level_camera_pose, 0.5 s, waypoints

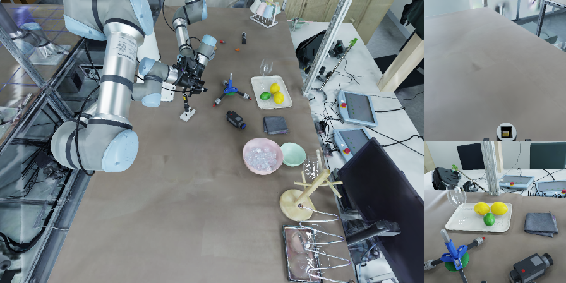R -43 739 865, 76 58 28, 26 12 -96, 46. L -143 845 927, -41 64 -64, -84 0 54, 40. Camera 1009, 0 82 58, 100 0 0
R489685466576558528526512404046 L464711482459564436416500554040

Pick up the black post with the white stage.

R489685466576558528527512404046 L462714478459564436416500554040
